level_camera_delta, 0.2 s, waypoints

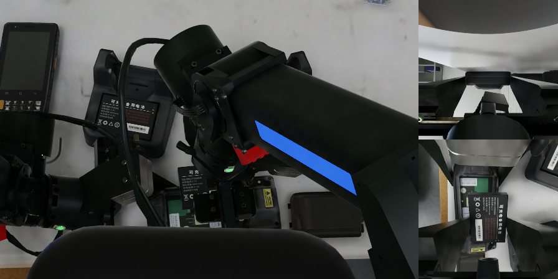R -1 783 400, -10 98 15, -13 -16 98, 46. L -51 834 385, 89 45 9, -10 -1 99, 68. Camera 849, 0 87 50, 100 0 0

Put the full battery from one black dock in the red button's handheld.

R489501491499503503455 L500500500500500500459
